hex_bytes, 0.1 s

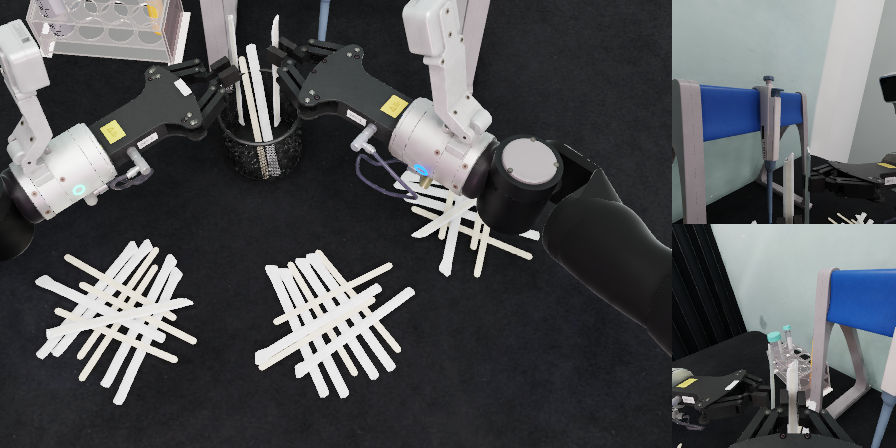R -39 672 452, -82 5 57, 57 17 80, 7. L -90 698 445, 81 -3 59, 58 -17 -80, 7. Camera 855, 2 93 38, 100 -2 0

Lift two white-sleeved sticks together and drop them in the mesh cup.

7E3800800800800800FFF7D97FE800800800800FFF
